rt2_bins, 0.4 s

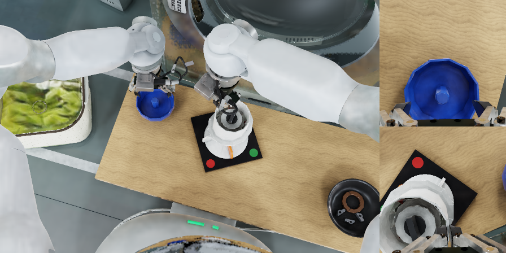R 488 46 321, 0 0 -100, 40 92 0, 3. L 516 242 209, 0 0 -100, -24 97 0, 82. Camera 105 22 1264, 31 8 -95, 26 -97 0

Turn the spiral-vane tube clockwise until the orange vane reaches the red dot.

0 136 122 128 129 127 70 255 128 128 128 128 128 128 36
